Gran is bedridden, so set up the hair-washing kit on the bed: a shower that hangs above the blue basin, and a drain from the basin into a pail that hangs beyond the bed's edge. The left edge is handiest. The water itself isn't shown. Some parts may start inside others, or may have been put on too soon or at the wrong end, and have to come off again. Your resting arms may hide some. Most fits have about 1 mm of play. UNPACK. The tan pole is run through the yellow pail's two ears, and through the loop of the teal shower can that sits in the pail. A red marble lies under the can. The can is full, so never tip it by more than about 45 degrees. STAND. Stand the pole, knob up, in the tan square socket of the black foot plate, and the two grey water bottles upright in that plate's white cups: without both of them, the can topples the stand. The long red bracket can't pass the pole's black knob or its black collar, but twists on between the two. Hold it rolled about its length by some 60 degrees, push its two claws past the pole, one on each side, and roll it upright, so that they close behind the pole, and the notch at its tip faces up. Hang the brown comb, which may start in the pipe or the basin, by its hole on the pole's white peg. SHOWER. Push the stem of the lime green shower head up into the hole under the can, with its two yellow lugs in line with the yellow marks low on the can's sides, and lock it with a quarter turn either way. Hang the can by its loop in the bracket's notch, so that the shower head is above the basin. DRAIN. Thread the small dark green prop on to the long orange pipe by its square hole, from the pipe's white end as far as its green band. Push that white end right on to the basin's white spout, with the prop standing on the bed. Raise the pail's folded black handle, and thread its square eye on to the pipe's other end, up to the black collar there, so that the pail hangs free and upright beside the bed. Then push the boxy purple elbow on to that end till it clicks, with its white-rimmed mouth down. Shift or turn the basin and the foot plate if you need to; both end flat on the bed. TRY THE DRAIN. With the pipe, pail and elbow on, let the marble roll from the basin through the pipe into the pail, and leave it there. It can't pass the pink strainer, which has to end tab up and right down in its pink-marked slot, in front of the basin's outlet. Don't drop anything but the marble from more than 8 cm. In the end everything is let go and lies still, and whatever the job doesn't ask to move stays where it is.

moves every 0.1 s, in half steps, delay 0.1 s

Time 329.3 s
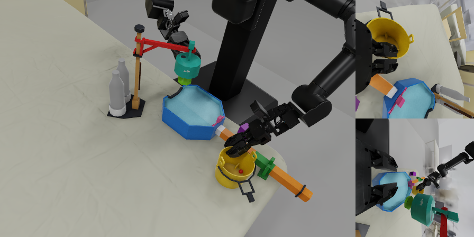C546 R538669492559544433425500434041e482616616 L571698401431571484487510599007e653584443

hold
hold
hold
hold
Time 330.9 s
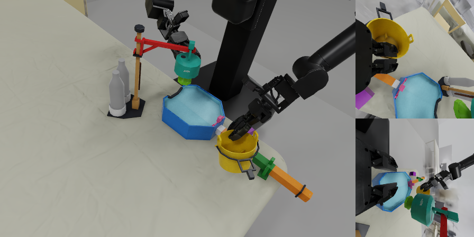C546 R538669492559544433425500434041e482616616 L570683408443579477507532594007e651561441

L486480509486512492494
L485478513480514487494
L485478519475516482494
L480476525475520482494
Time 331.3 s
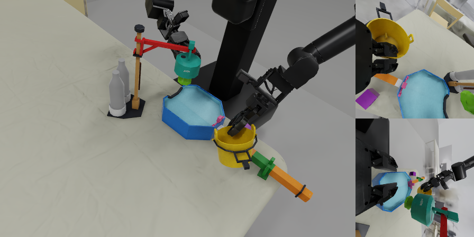C546 R538669492559544433425500434041e482616616 L569680411450581471519543588007e651559440

L482478522474520481494
L479480522473520482494
L477482528473520482494
L478486523478516485494
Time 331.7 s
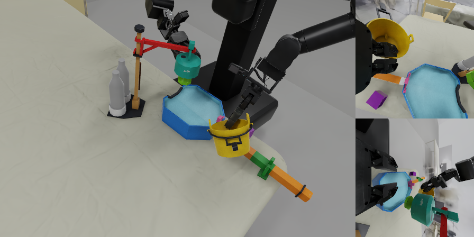C546 R538669492559544433425500434041e482616616 L567677415458583462538554575007e650562440

L481488520484512491494
L485488513486510492494
L485490516486512492494
L482490522481514488494
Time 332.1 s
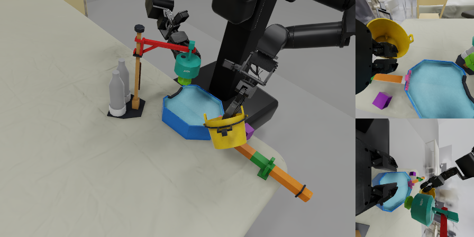C546 R538669492559544433425500434041e482616616 L565676419463581456550558564007e651575441

L483490530477516484494
L480490542472518480494e483622530
L470484549468522478494e465620525
L462486563470522480494e453624527
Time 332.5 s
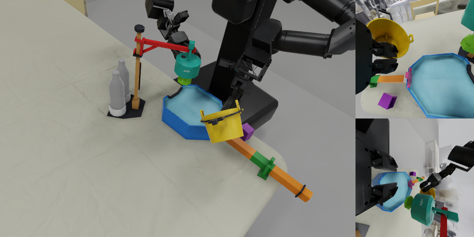C546 R538669492559544433425500434041e482616616 L565676422467580450561559553007e652591445

L457486578470520483494e446624531
L463486572476518488494e454600528
L464496571481514494494e461588532
L469508562489508498494e471572533
